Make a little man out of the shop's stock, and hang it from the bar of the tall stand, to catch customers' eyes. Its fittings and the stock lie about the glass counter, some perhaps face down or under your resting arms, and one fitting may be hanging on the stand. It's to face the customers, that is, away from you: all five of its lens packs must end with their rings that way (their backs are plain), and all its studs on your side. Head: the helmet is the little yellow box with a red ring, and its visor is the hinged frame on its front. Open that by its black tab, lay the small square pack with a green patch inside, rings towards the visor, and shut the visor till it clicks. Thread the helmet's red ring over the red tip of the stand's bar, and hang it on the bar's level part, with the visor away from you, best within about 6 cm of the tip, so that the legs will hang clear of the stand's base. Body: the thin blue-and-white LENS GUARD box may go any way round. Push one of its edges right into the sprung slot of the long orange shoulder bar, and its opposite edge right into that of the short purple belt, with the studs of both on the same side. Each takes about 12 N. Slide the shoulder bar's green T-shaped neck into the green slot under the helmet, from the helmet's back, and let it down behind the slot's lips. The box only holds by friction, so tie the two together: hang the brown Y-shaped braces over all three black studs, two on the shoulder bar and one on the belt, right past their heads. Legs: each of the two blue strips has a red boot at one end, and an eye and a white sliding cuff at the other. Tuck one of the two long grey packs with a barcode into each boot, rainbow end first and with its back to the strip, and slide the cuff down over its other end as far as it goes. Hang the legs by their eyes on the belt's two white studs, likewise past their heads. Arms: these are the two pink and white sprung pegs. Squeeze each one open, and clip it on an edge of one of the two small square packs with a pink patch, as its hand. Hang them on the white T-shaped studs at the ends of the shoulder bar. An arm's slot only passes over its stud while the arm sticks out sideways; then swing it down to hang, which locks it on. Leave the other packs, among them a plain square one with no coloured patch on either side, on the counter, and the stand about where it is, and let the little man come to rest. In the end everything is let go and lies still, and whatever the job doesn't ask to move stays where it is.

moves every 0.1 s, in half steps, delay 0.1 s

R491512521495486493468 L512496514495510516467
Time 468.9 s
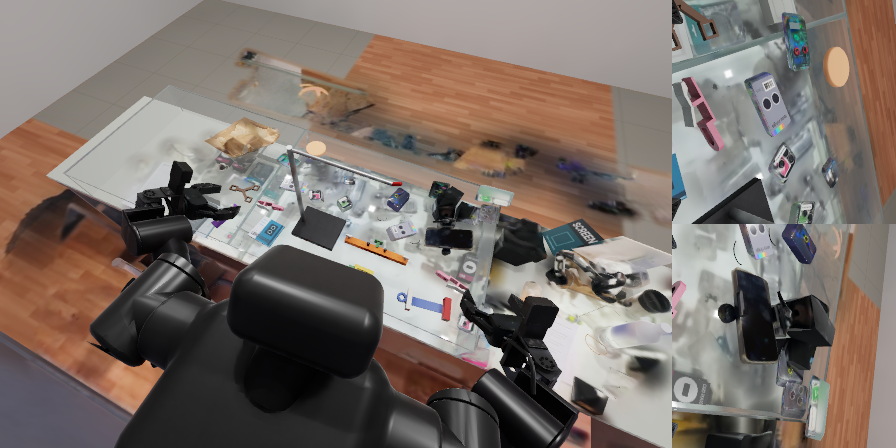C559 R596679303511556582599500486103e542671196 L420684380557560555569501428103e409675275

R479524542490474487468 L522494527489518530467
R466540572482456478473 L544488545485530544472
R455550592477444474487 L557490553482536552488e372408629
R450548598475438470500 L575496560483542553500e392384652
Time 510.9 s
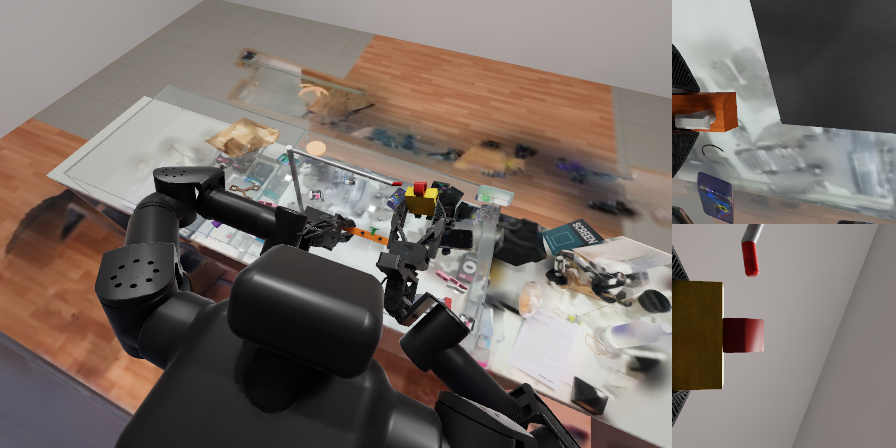C559 R552634346531476592584462462067e586656219 L510701361554565553523428565025e408631338

R495492503 L479518478
Le498492503
Le499490504
L502496504
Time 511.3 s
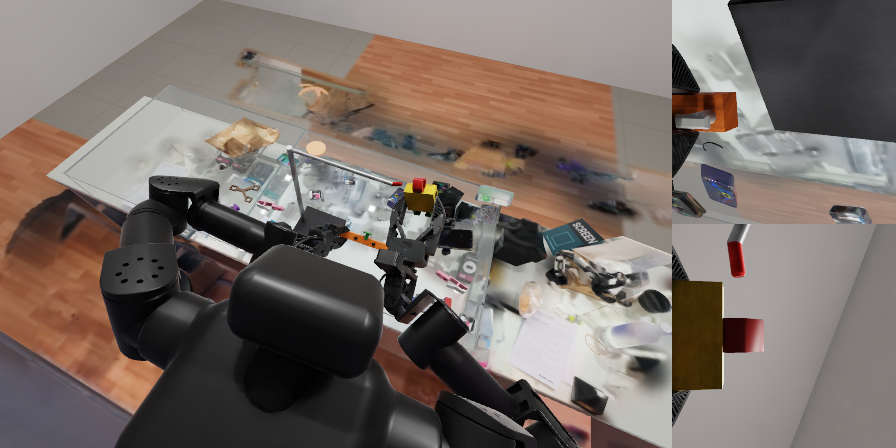C559 R551633346531475592584462462067e586657220 L508704358554565553523428565025e404633335

L502498504
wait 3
R490502503
R483504505
R477508507500500497490
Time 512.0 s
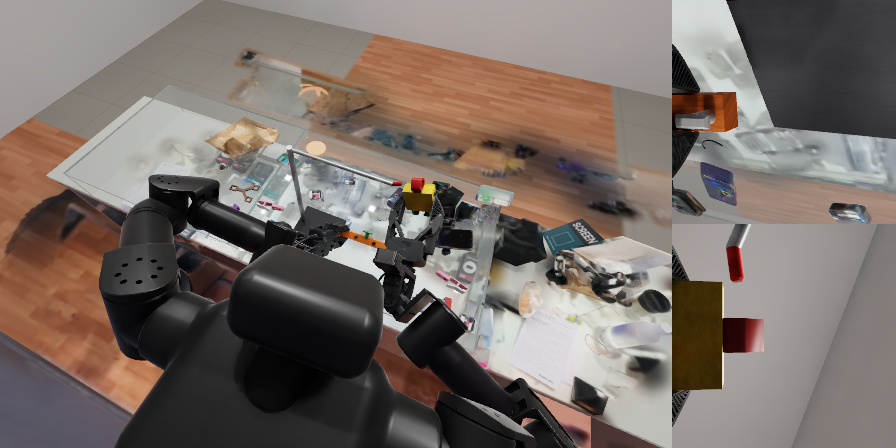C559 R549633347530476592585462462067e585658222 L508704359554565553523428565025e405633336

R477510507
R478510508498500496490
R481512508
R481512508
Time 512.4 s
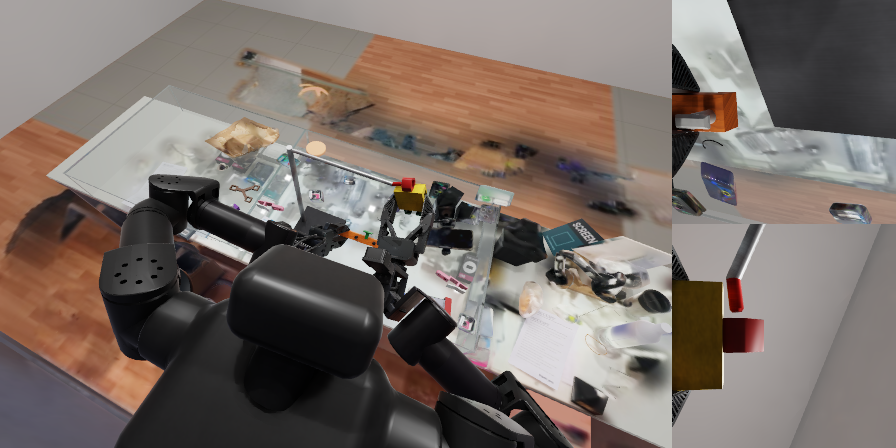C559 R545635348530476592584460462067e582661225 L508704359554565553523428565025e405633336

R480514509
R477514510502500504490
R477514510504500508490
R475514509506500515490
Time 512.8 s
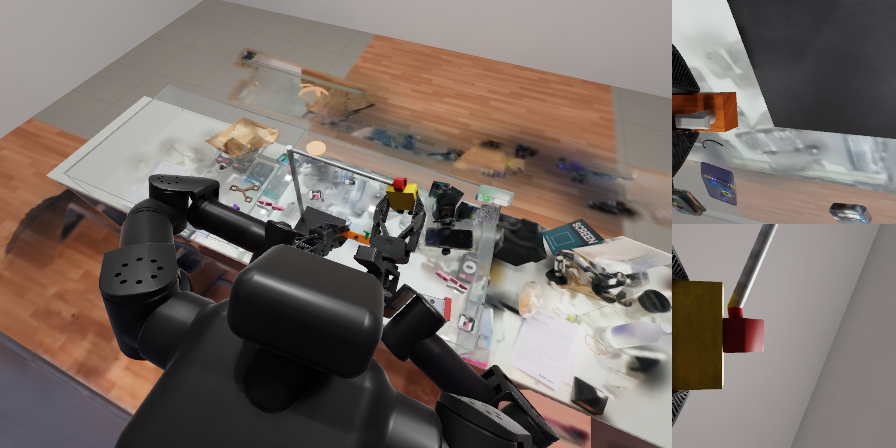C559 R541638351530475592585463462067e577664227 L508704359554565553523428565025e405633336

R475514509510502523490
R474514510510500526490e448532505
R474512510511500524490
R477510510511500524490
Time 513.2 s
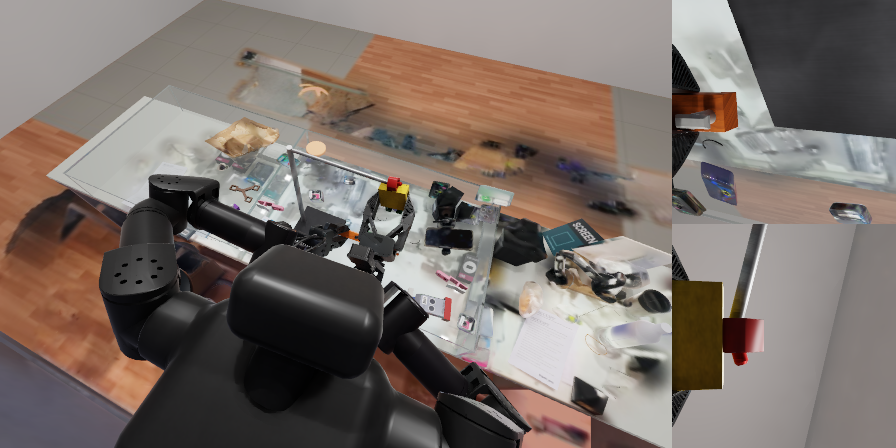C559 R536639353535474590589481460067e569669230 L508704359554565553523428565025e405633336

R474508510510500526490
R474506510507500521490
R471506510504500514490
R478506508504500508490
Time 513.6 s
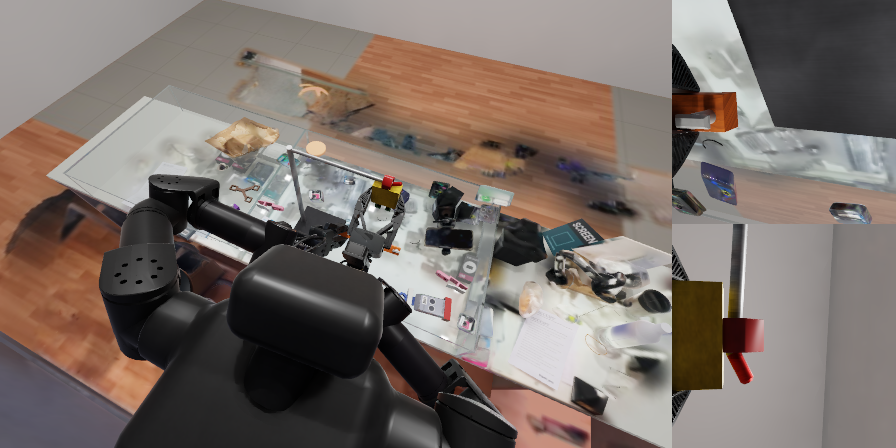C559 R531640355539474588591497459067e561672232 L508704359554565553523428565025e405633336

R479504507503500505490
R489502504
R494500501
hold
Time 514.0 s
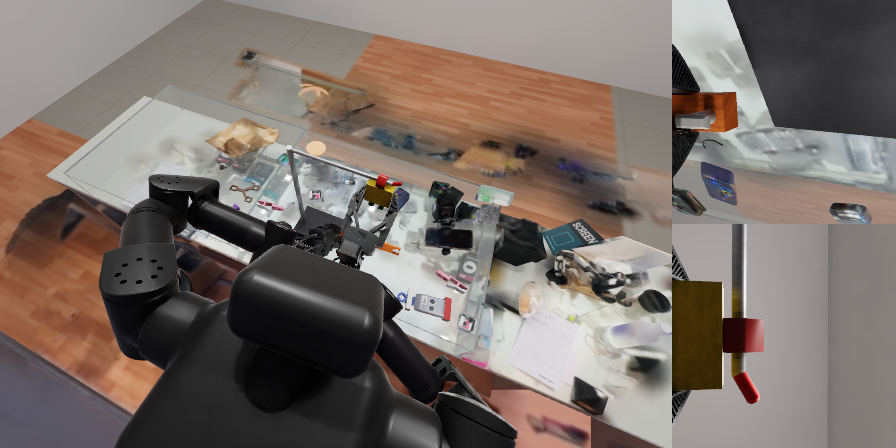C559 R529641356539474588591499459067e558673234 L508704359554565553523428565025e405633336

hold
R500504497
R501508496
R501510496500500500519
R500508497497500500519
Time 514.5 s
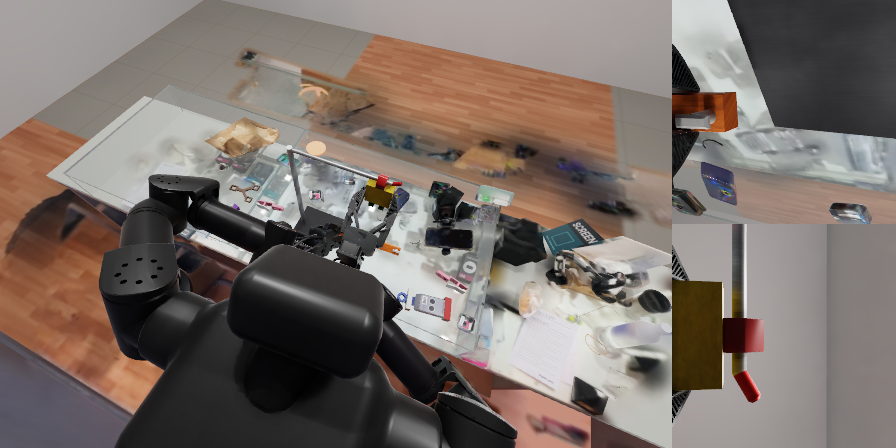C559 R529641356539473588591500459068e558673234 L508704359554565553523428565025e405633336

R500504497497500500517
R501504498500500500508
R501504498
R500506500
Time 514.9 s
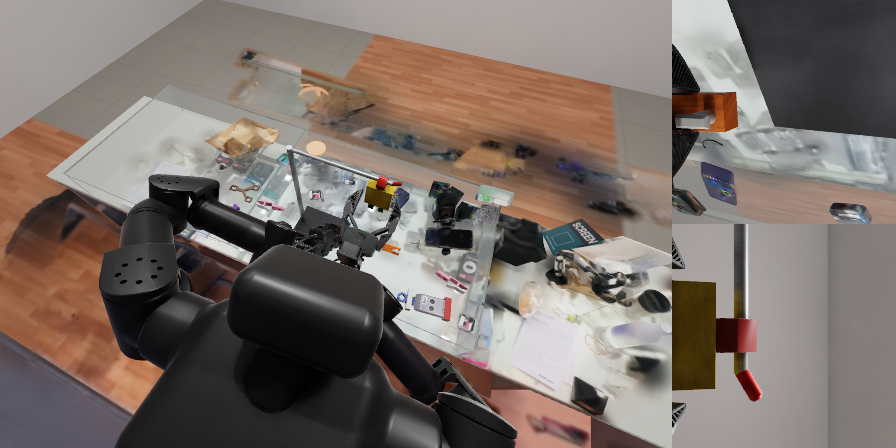C559 R529641355539473588591500459085e558673233 L508704359554565553523428565025e405633336

hold
hold
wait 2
R496504489 L508484503522502492490
R492506481 L518468506545504485490
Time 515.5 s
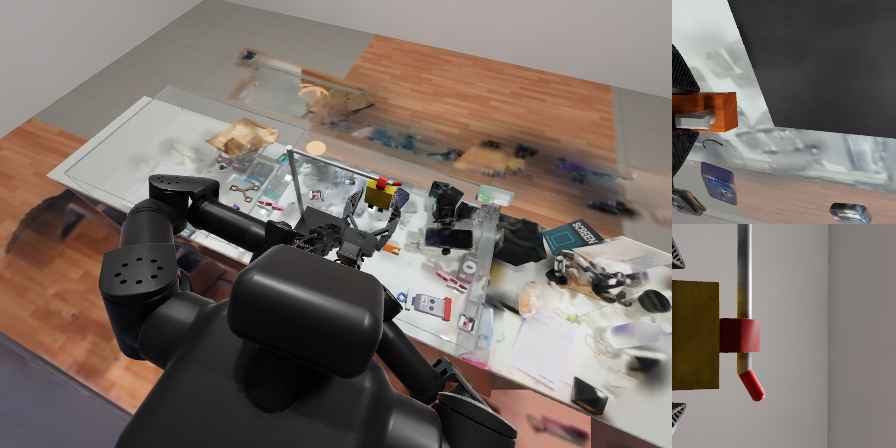C559 R529642355540473588591500459085e558673232 L509700361556558559520421559025e406635335

R483514464 L526474490555508485490
R477518449 L537472489561508484490
R492528440492492504500 L552480493562508486490
R513532439486488504500 L566486494562508486490e595544493
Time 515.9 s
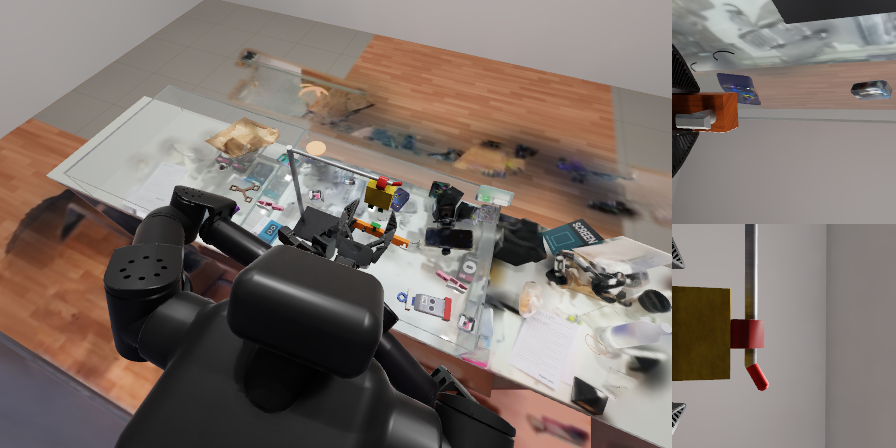C559 R526645346538475589592500461085e562672225 L517691363564518575509402515025e415643333

R543558440470484509465 L571496498558508488490e606536492
R563582443455482518465 L579496507557508489490
R555596467448498527472e515480430 L547502505532504495490
R533606493444514532489e447522476 L513512493507502501490
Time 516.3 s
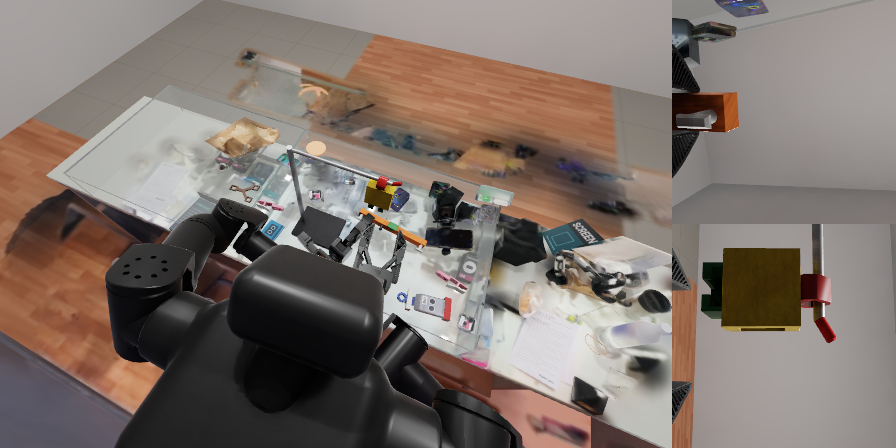C559 R535662336531508595595501468053e568668213 L530689364567485573501402479025e430649331

R527596524448522540500 L498504496e518486509
R535580549455526541500 L498504499e522482515
R539544557477518523500 L506492502
R536520554495508506500 L503496500
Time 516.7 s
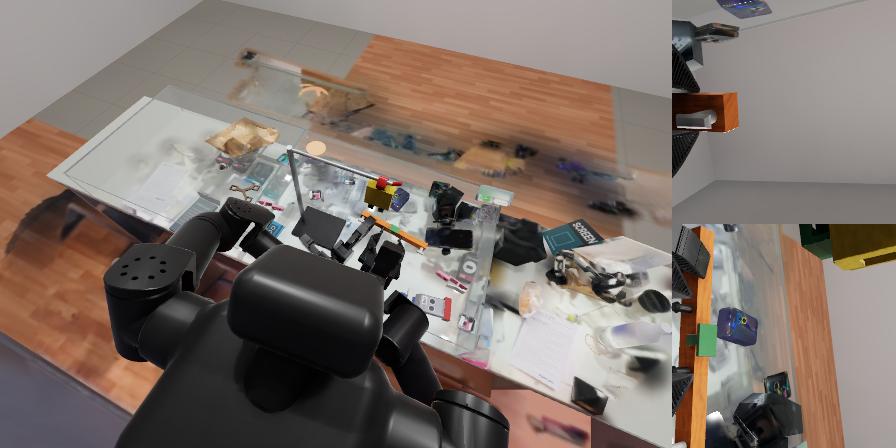C559 R540680343537545581588512453051e557674217 L530690364568485572501402479025e433648332

R518512529e491504518
R505502509 Le508496503
Le508496503
hold
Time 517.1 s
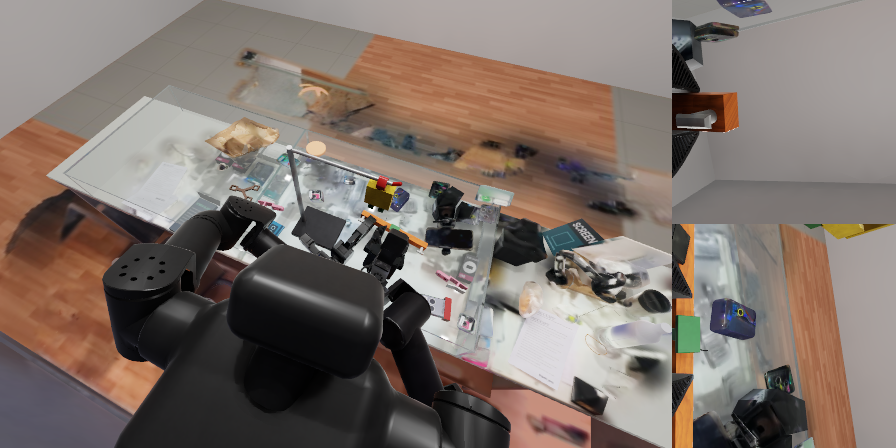C559 R542681346538546581587512452051e554675221 L530690363568485572501402479025e434648332

hold
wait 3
R506508515503502500500
R512518530504502498500
R513524536
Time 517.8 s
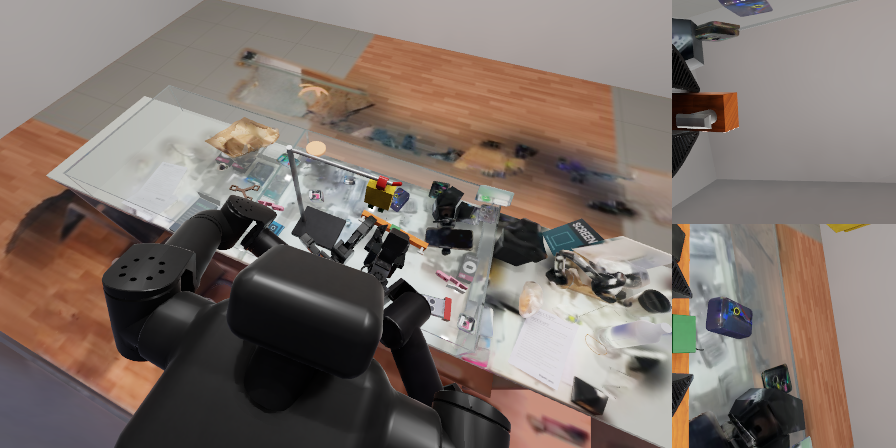C559 R544683349538544581587513452051e554675222 L530690363568485572501402479025e434647332

R516522538501500498500
R515514530
R512510520
R506502512503502500460
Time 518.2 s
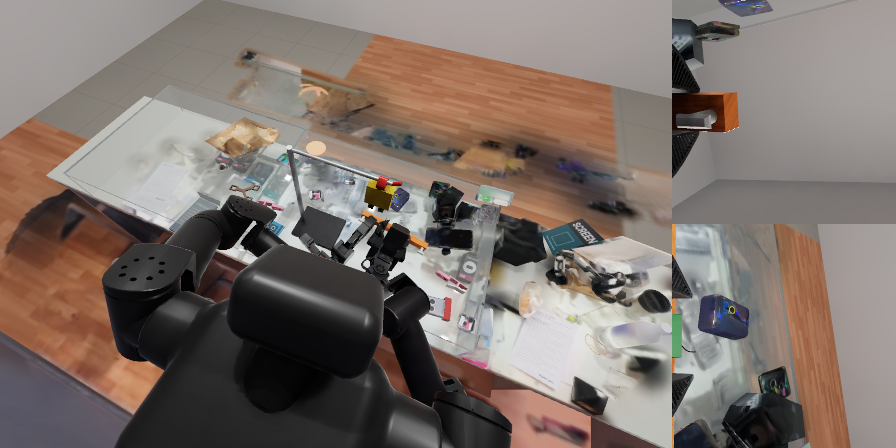C559 R546687355538544581587512452051e555675225 L530690363568485572501402479025e434647332

R503500505503502500460e515496510
R498502503500500500460e517494508
R499502502498498499472
R500502500498500499471
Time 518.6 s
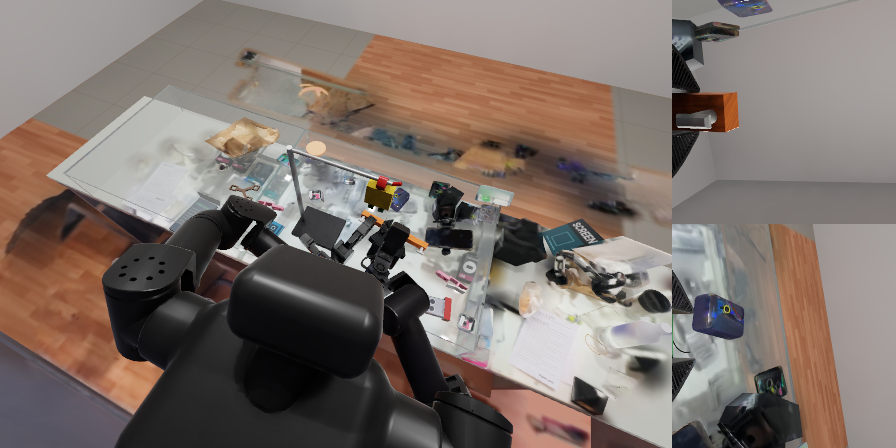C559 R547686356539543581587513452030e556674226 L529690363568485572502402479025e434647332

R500502500498500499471
hold
hold
hold
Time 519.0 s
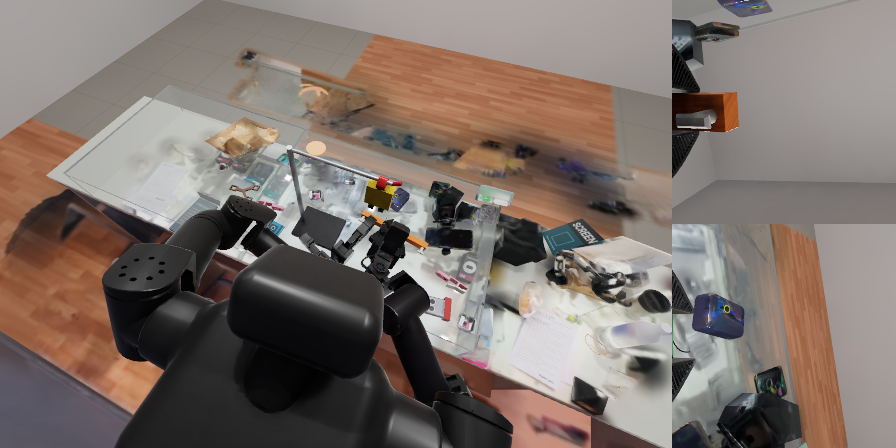C559 R547686356539543581587512452030e556674227 L529690363568485572502402479025e434647332

L500500500500500500516
L498500499500500500516
L498500499500500500514
L498502499500498500506
L492504494
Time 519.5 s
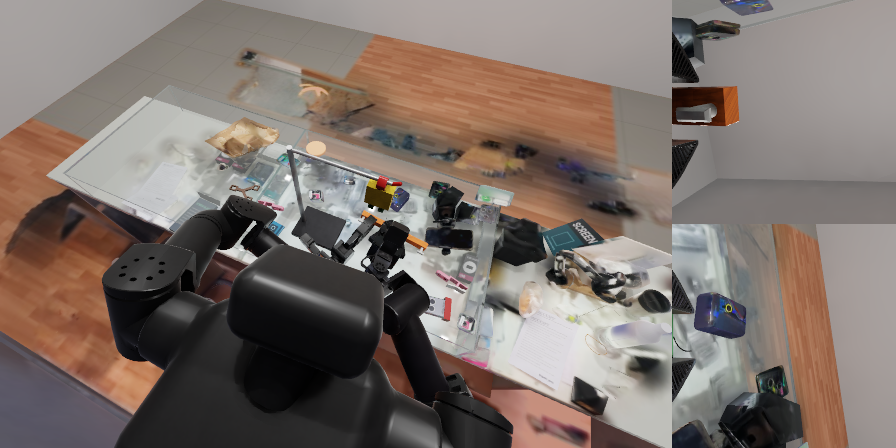C559 R547687356539543581587512452030e557674227 L530689363567485572501402478040e434647332

Re513496503 L486508486e499498502
Re515494504 L471512472e488502498
L464512461
L435520476480492497540
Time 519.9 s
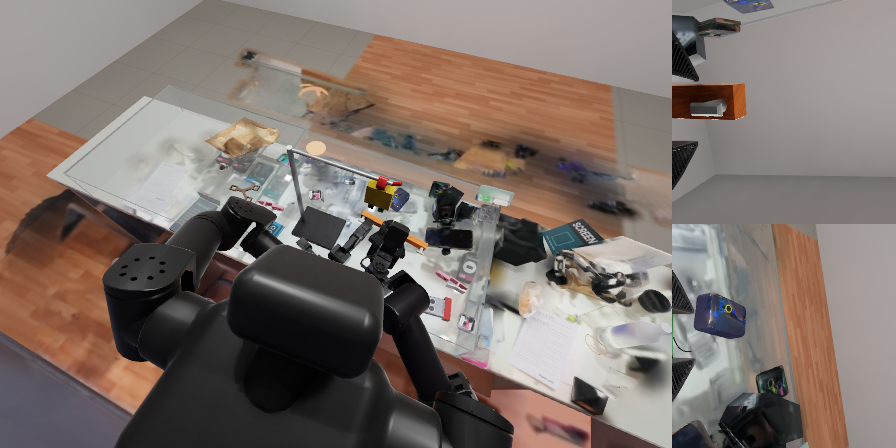C559 R546687356539543581587512452030e559673227 L525689358567483572500403477040e430648332

L415522494460484489540
R475502493509482489490 L399514514448474482540
R449504487516464477490 L390514525441470478535
R437506480515458471490 L388514529439468477524
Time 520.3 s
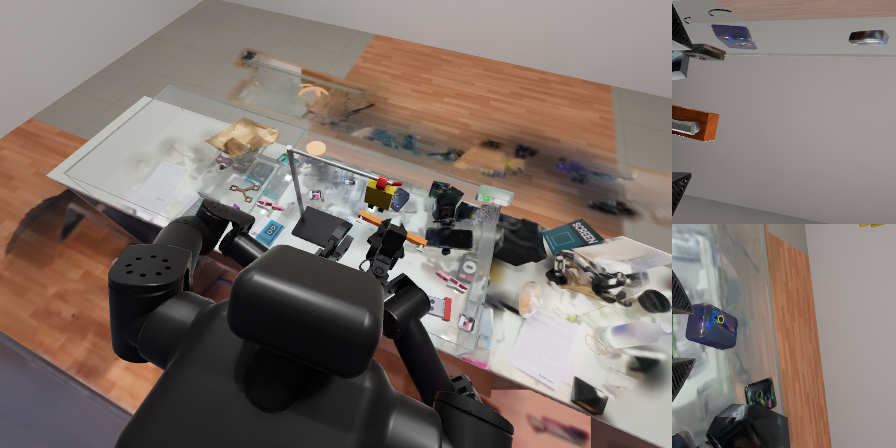C559 R542686355532534588593507464030e563672224 L508693359555504584489401512089e414647329

R435496482516458470490 L386516527439468480513
R463498489511476483490 L388518526441468481505
R489504494501494496490 L386518527442466482500
L388522526442466482500
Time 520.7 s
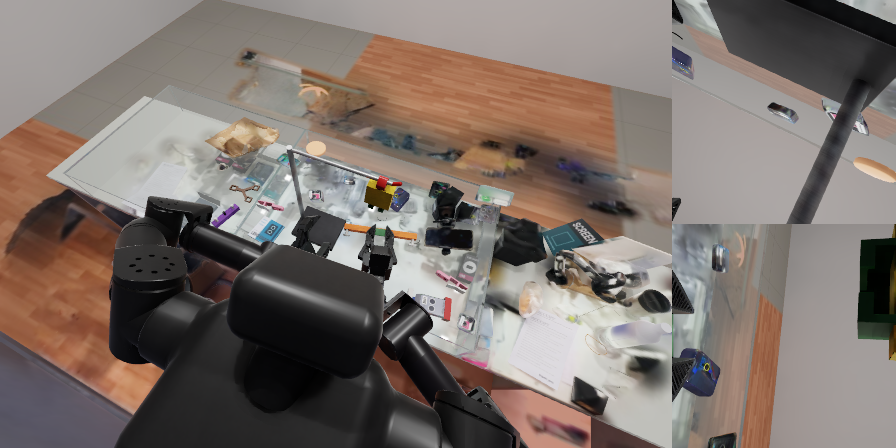C559 R534686353519524595598497481030e570668220 L486697363538537585468419549103e393638325

L388522526442464482500
L386524524444462484500
L389524527446462485500
L388528529446460485500
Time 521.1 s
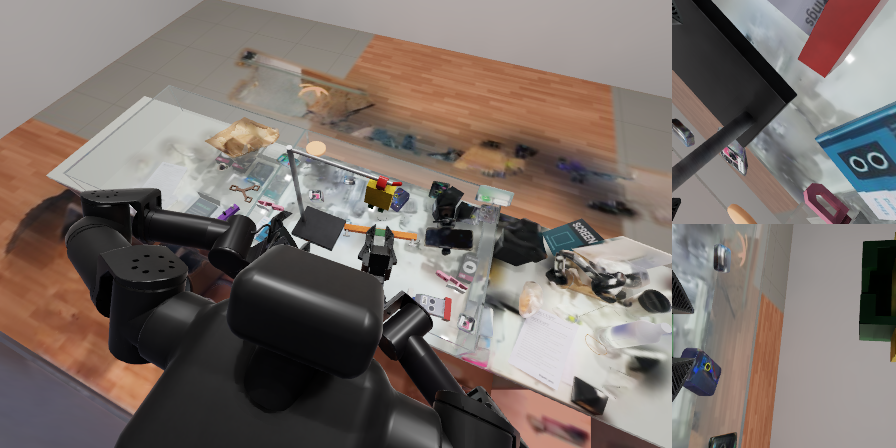C559 R534686353519524595598497481030e570668220 L466704364526568568444453568103e377624319

L387528533448458485500
L388532531448458485500
L390534530448458485500
L409526528460466489500
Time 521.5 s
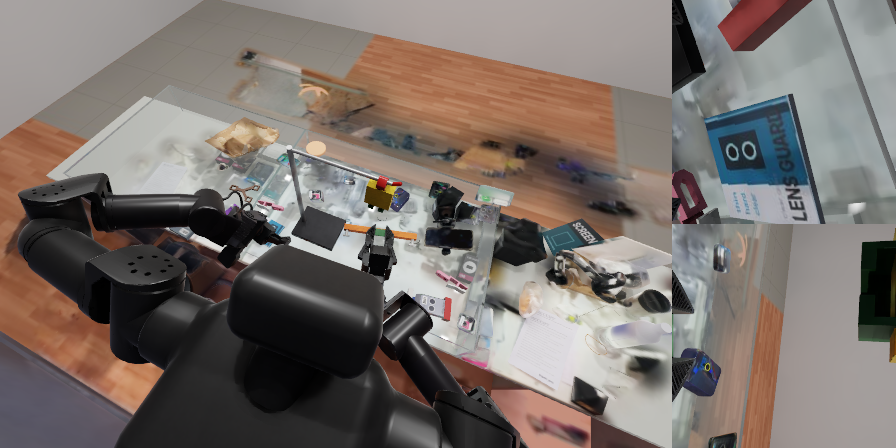C559 R534686353519524595598497481030e570668220 L446712367520589541421490561103e369613314

L427520524471472492500
L463510511484484495500
L484500510
hold
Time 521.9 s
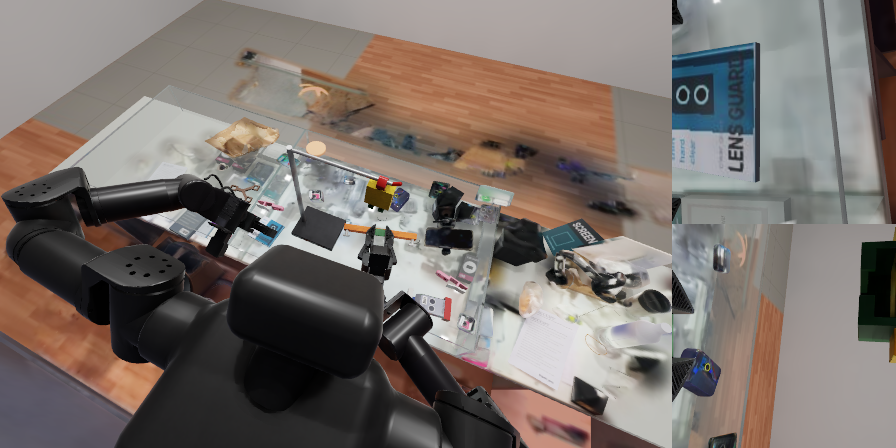C559 R534686353519524595598497481030e570668220 L437715370519593532415500552103e368611312

hold
hold
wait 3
L501516506
L504534511
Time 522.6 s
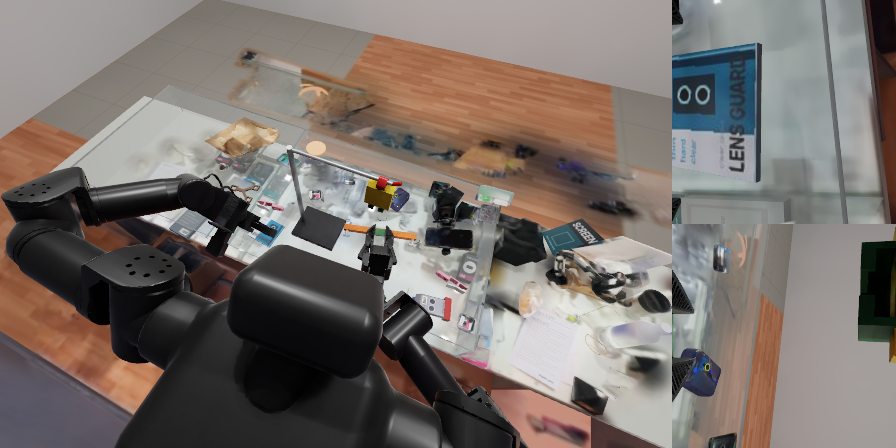C559 R534686353519524595598497481030e570668220 L437715371519593532414500551103e368612313

L511546509
L512548507
L509538505
L507528501
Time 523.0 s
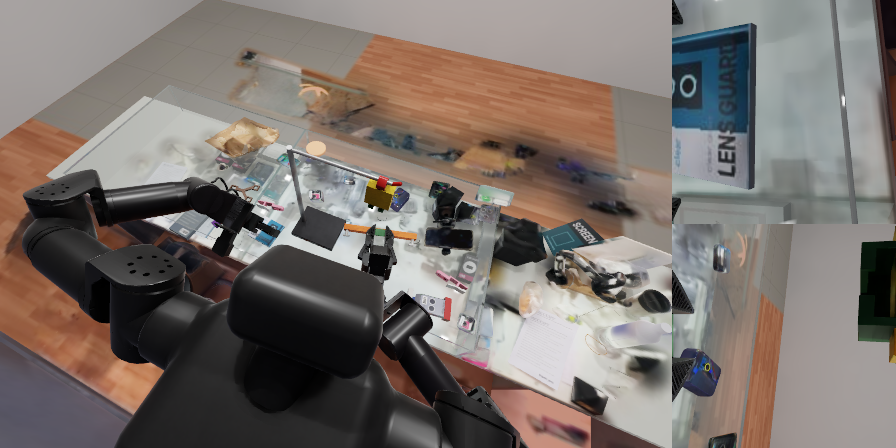C559 R534686353519524595598497481030e570668220 L438723374519593532414500551103e371615316

L506516499
L504508498
L502504497
L502504497
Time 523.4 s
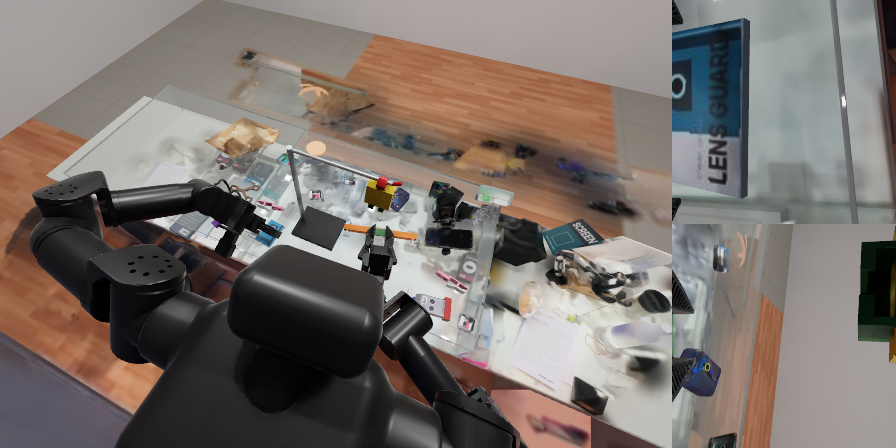C559 R534686353519524595598497481030e570668220 L439725374519593532414500551103e372617316

L502504497
L501504496
L501504496
L501504496
L501504496
L500504497
L501502498
hold
L501504498
L501508498
L501508498
L501508498
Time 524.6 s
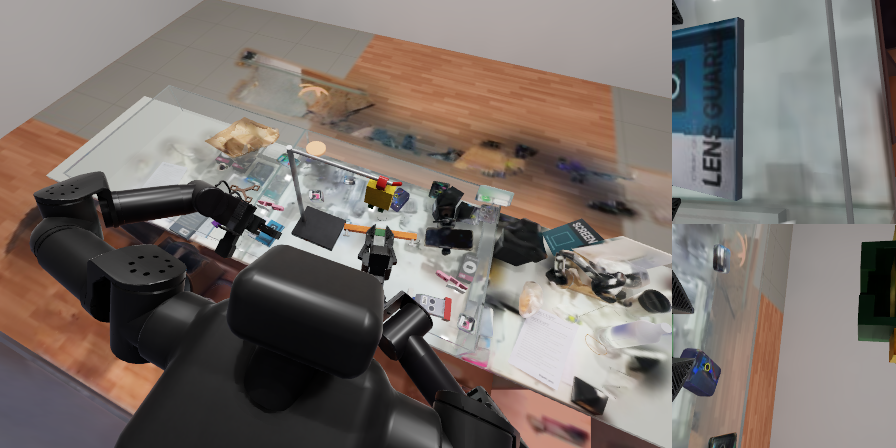C559 R534686353519524595598497481030e570668220 L439726373519593532414500552103e372617317

L503510500
L501510498
L501510498
L500500500
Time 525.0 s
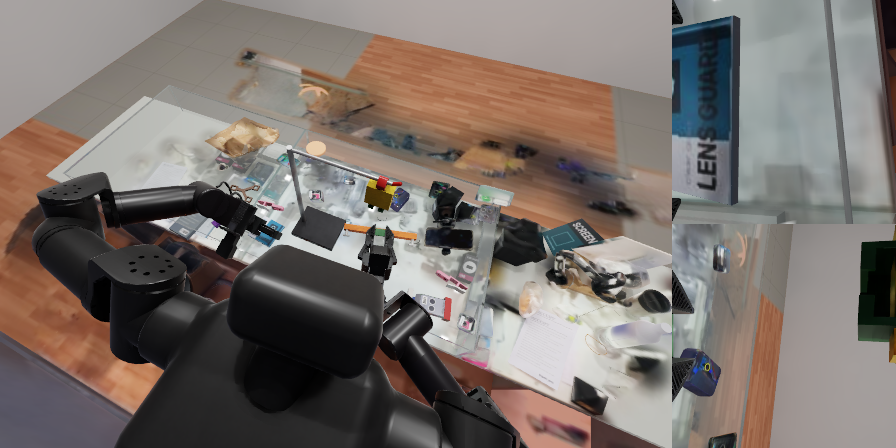C559 R534686353519524595598497481030e570668220 L439727374519593532414500551104e372617317

L500500500
hold
hold
L502494501
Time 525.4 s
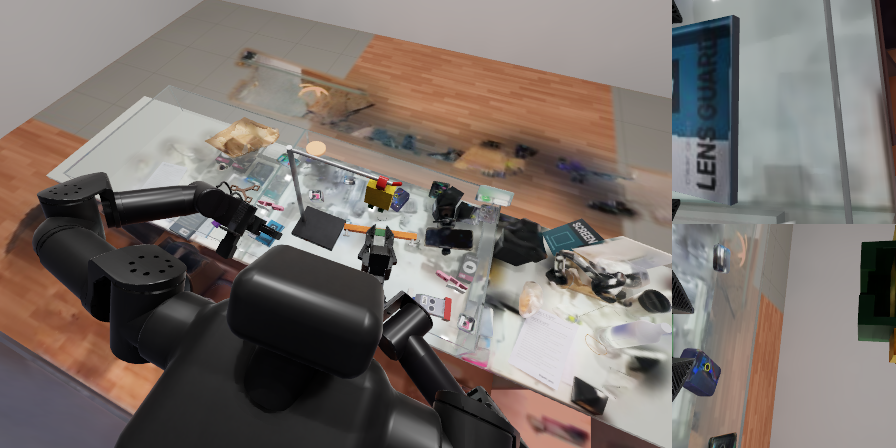C559 R534686353519524595598497481030e570668220 L439727374519593532414500552104e372617317

L502488501
L500488503501500498460
L500492503501500498460
L499496502500500500460
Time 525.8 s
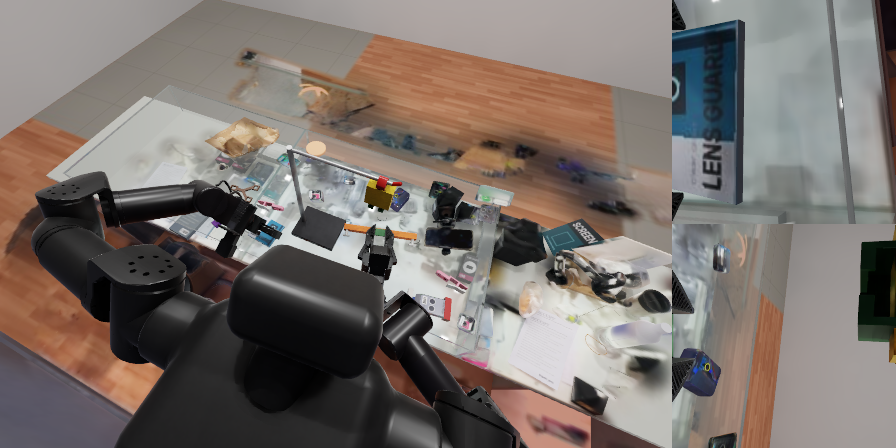C559 R534686353519524595598497481030e570668220 L439725374520593532414501552093e372617317

L498502499500500500460
L500502500500500500460
L498502499500500500460
hold
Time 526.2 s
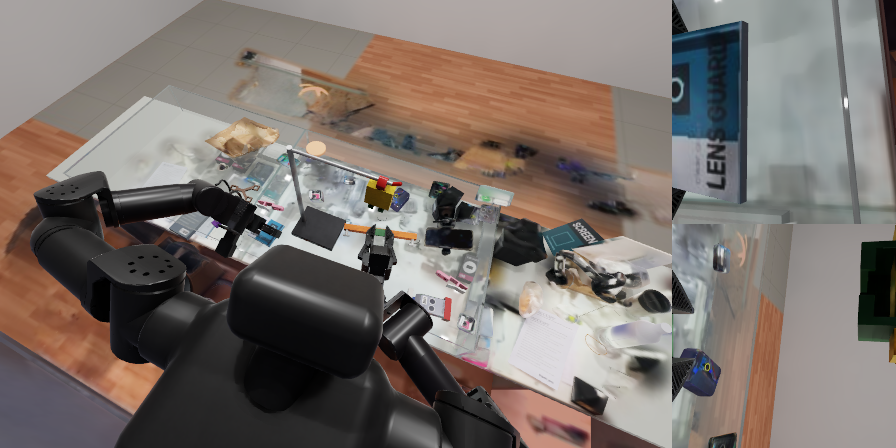C559 R534686353519524595598497481030e571668219 L439725374520593532414501552093e371616316

hold
R484498498509484492490 L498482499
R468496492521470483490 L498464499
R455506482526458474490 L523442490493490487490
R444508481529450470490 L546434478486482473490
R442508480530448465490 L570440466475472460490
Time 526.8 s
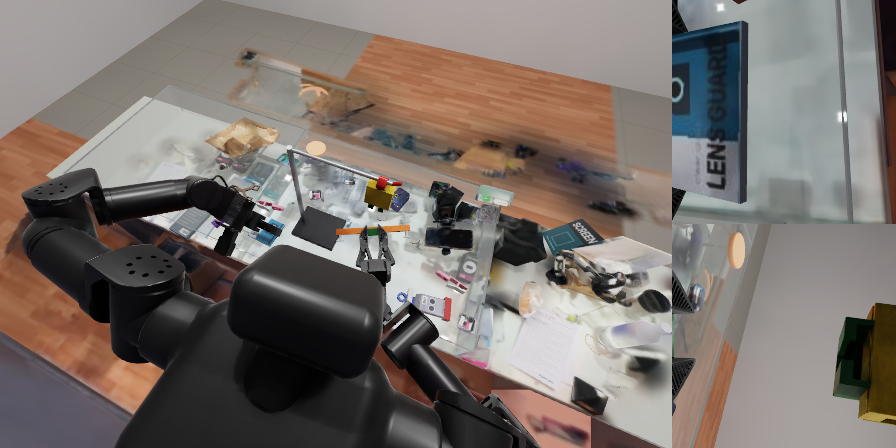C559 R524682351492502600598482508030e576664218 L444716370527593526412513545093e370614315

R441508478530448465490 L589450456467464451490
R441504478532448466490e512494527 L596456459466460450490
R442504480532448466490e505500539 L598462460465458451490
R445500479529448467490 L601468473465456451490
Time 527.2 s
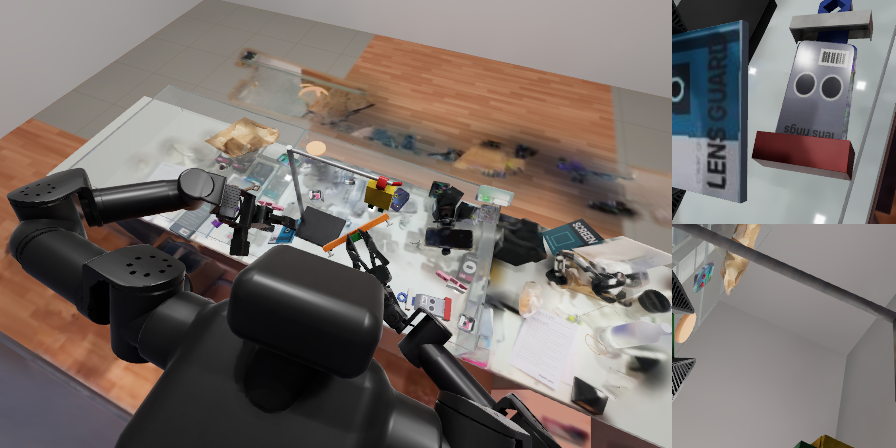C559 R510682346452486587581454537030e580661224 L465705362555582517416554510093e368612313

R446496478529448467490 L599472482466456453490
R449494475532448466490 L594478498469454452490
R451494474532446466490 L589484510469454452490
R464494481525454471490 L576490514471456456490
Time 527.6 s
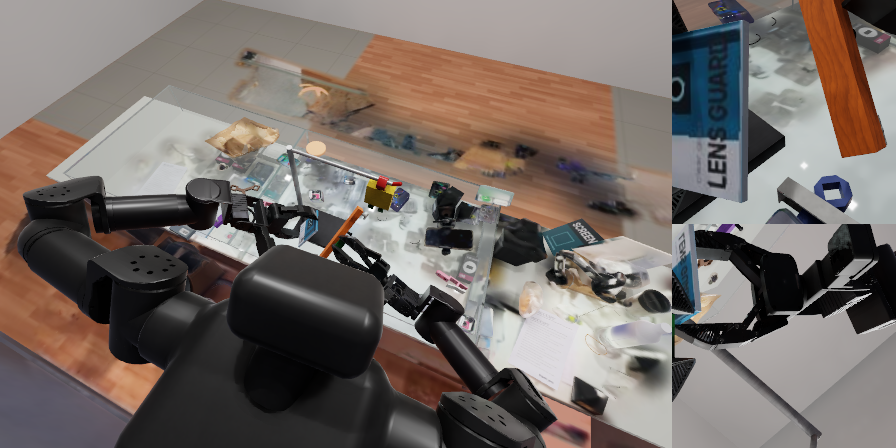C559 R497681338419485557548428550030e581660237 L485699364575562523445578469093e370616314

R472492488521462476490 L569490516474458459490
R483498492513480487490 L542486485486476476490e505530494
R498498503502496497490e493502509 L524482453495496493490e491510485
R501504498 L508492461
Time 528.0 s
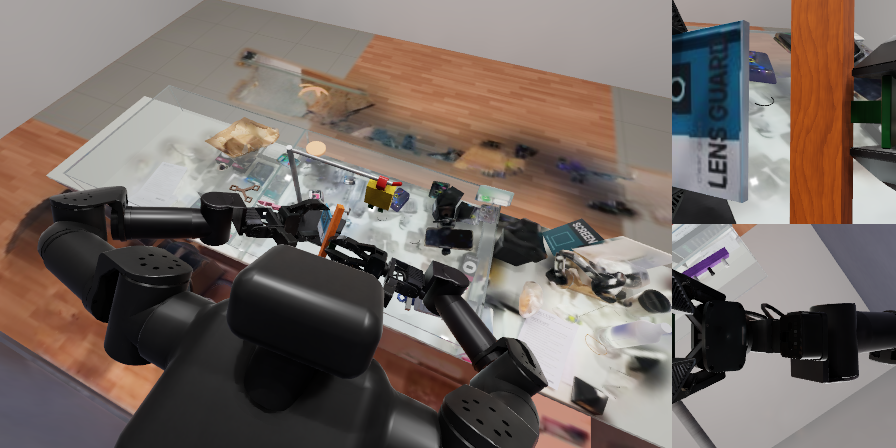C559 R494680337410490541532419549030e580658248 L494695363580551532468582452093e372622315

L500500487
hold
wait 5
L500496497
L501494493
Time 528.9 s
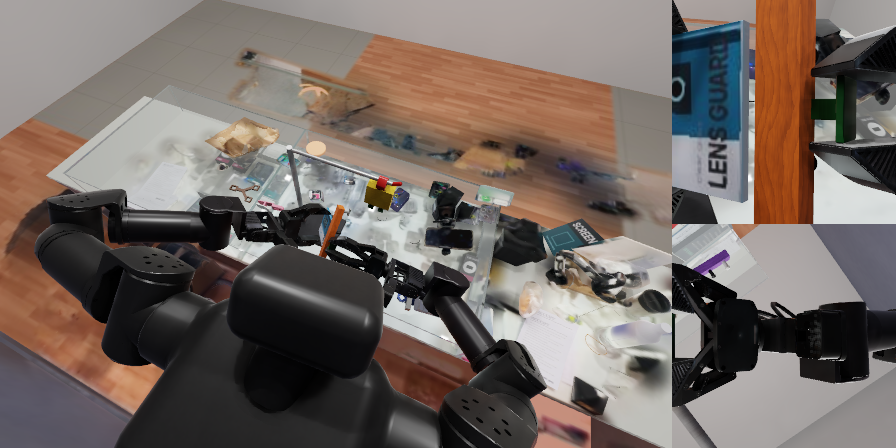C559 R494680337410490542532419549030e580658247 L494695361580551532467581451093e371622314

L502492488
L502492488500498500490
L502492491
L504494488
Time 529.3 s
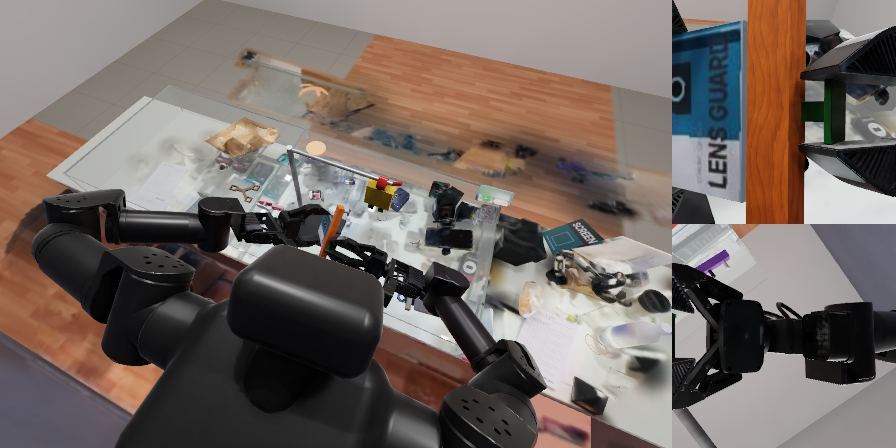C559 R494680336410489542532419549030e580658247 L494694360580551532467581452093e371621313

L503496490
L502494488
L502494488
L502496488
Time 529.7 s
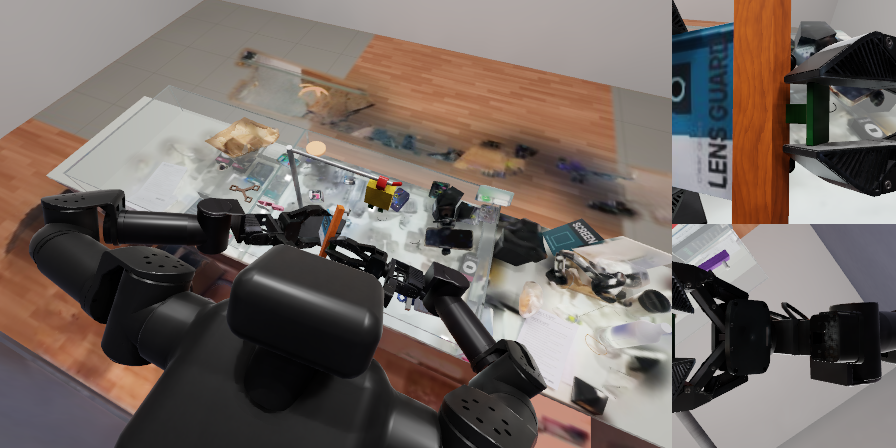C559 R494680336410489542532419549030e580658247 L494693358579551533467581452093e370620313

L502498491
L502500494
L504500495
L504500495
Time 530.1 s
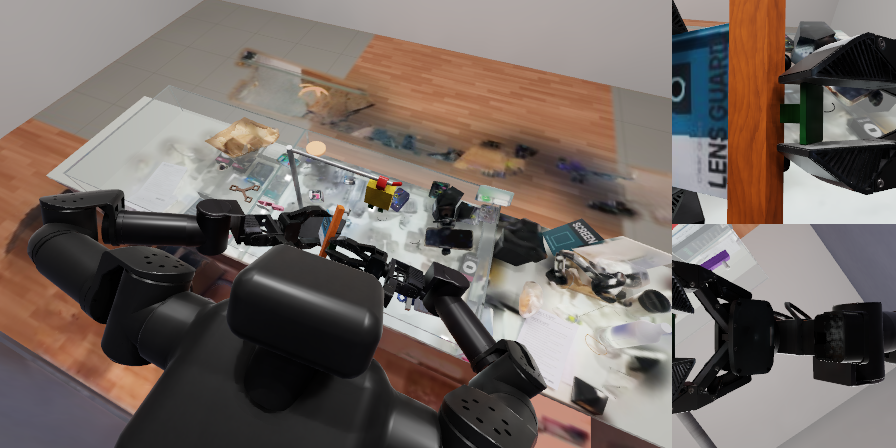C559 R494680336410490542532419549030e579658247 L494693357579551533468581451093e370620313

L504500495
L504500495
L504500495
L502500497
L502498497
L502498497
L502498497
L502498497
L502498497
L502500497
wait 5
R499502504 L502496494
R498504509 L503494490
R496506515 L504492485
R495508516 L505492481
R496510518 L509490476
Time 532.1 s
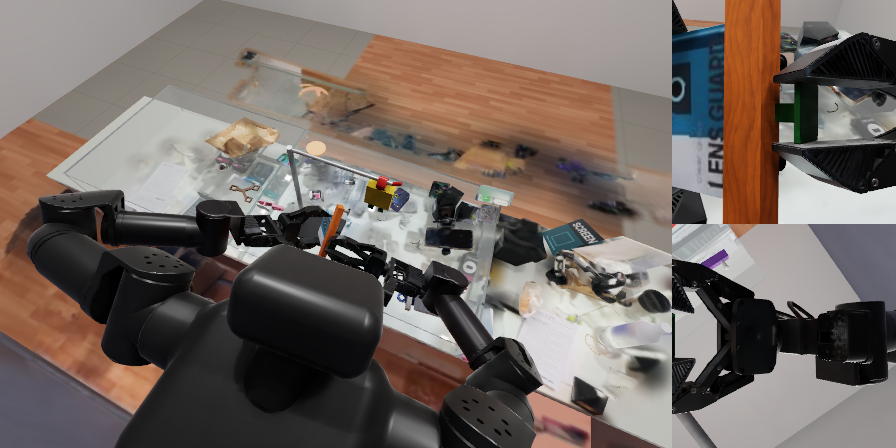C559 R493681338410489541532419549030e578658249 L495692356579551533468581451093e370619313

R497508513 L505492481
R500508513 L508490481
R500510516 L511490476
R501512518 L514488473498504496490
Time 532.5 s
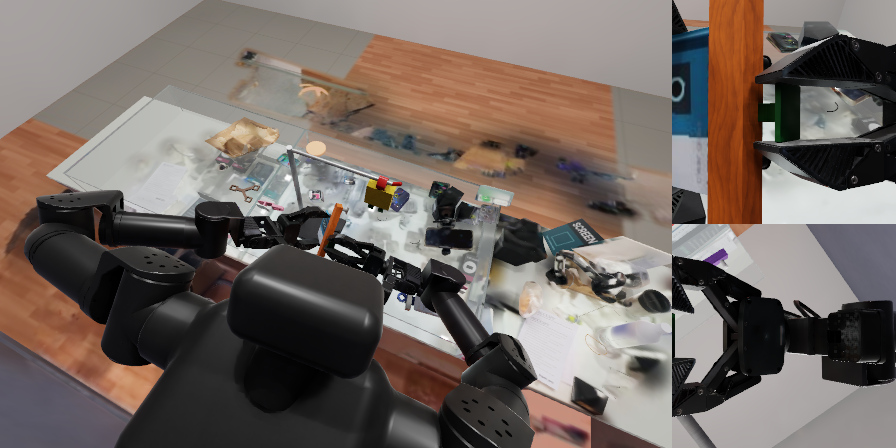C559 R492681339409488540533419549030e577659251 L493692357578552535467581451093e369619312

R502510517 L515488471498506496490
R504512518 L519486467498508496490
R504514521 L521484463497508495490
R504514524 L521484461497508495490
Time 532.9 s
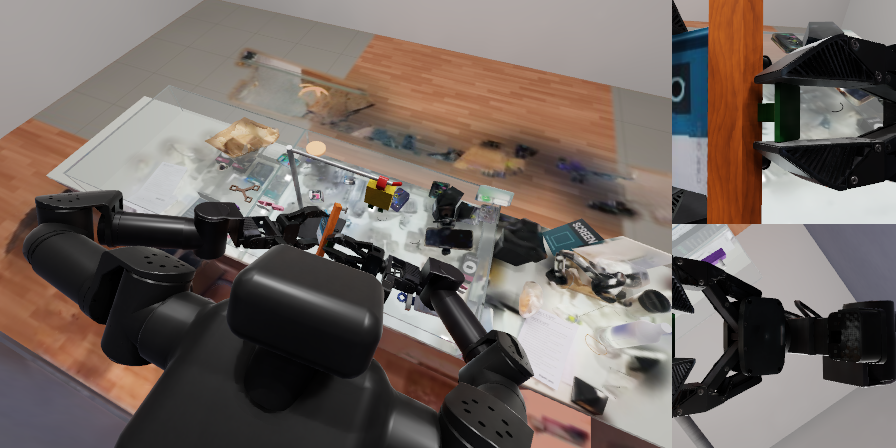C559 R492681339409488539532419549030e576659252 L492692357577552536467581452093e369619312

R500500500500500500490 L500500500500500500490
R500500500 L500500500
L502500497
R499502504
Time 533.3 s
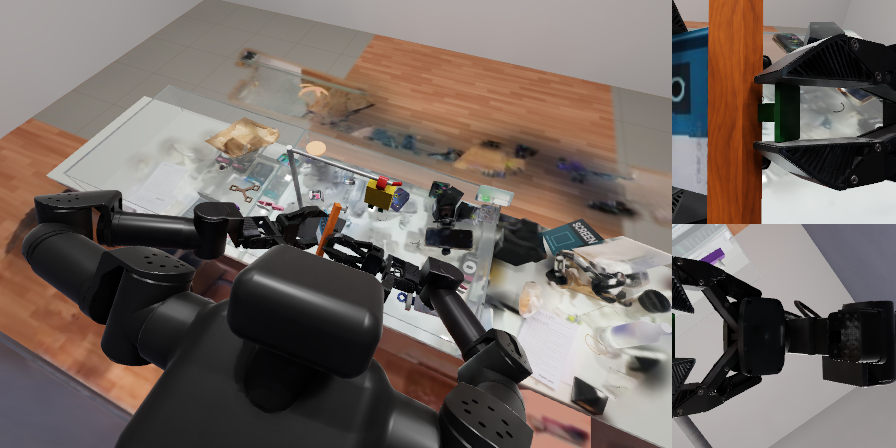C559 R492681339409487539532419549030e576659253 L492692357577552536467581452093e369618312

R499502504
L500498497500500500514
L500498497500500500511
L500498497500500500509
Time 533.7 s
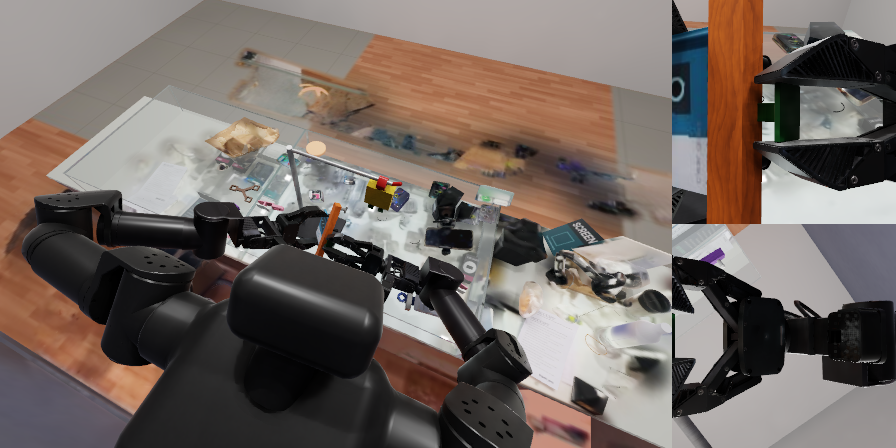C559 R492681340409488540532419549030e576659253 L493691356578552536468581452098e369618312

L495502506502498501505
L495504506
L493504505
L493502505
